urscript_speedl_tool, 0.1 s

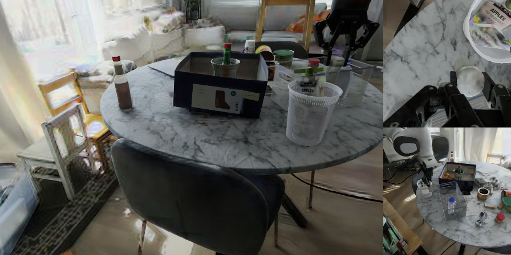R 351 176 601, -3 100 -9, -99 -2 16, 37. Camera 358, -2 51 86, 100 3 0

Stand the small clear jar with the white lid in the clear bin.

speedl(in_tool([-0.004, 0.000, 0.000, 0.00, 0.00, 0.00]), a=5)
rq_move(254)
